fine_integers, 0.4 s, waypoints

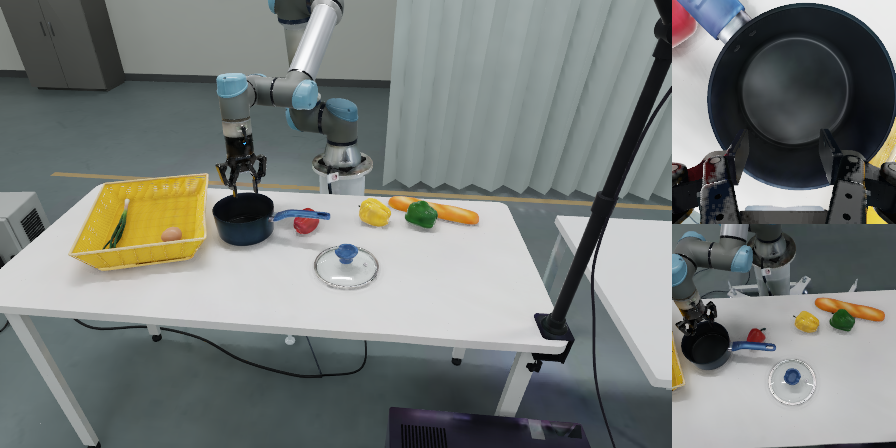R 544 46 120, 7 7 -100, 93 -37 3, 58. Camera 1254 875 720, -67 -48 -56, -58 81 0
54380,4572,11959,-25737,-17546,-1479,5797

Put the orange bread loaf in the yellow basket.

40366,20362,11394,-24047,-20293,-1390,6685
